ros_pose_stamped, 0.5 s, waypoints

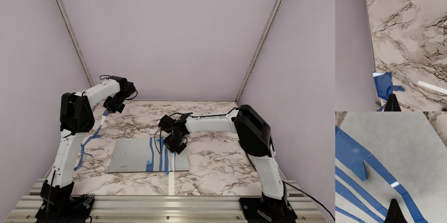R 253 -25 23, 11 16 -98, -65 -74 -19, 0. L 445 345 133, 16 60 -78, -3 -79 -61, 1. Camera -160 7 647, 77 -1 -64, 0 -100 2
right_pose: {position: {x: 0.2532, y: -0.0245, z: 0.0232}, orientation: {x: -0.932, y: 0.349, z: -0.024, w: 0.093}}
right_gripper: {position: 0.0000}
left_pose: {position: {x: 0.4454, y: 0.3453, z: 0.1332}, orientation: {x: -0.943, y: 0.039, z: -0.071, w: 0.322}}
left_gripper: {position: 0.0012}

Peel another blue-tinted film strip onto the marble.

right_pose: {position: {x: 0.2457, y: -0.0357, z: -0.0036}, orientation: {x: -0.935, y: 0.348, z: -0.015, w: 0.061}}
left_pose: {position: {x: 0.4779, y: 0.4031, z: 0.0989}, orientation: {x: -0.912, y: 0.061, z: -0.039, w: 0.404}}
left_gripper: {position: 0.0000}
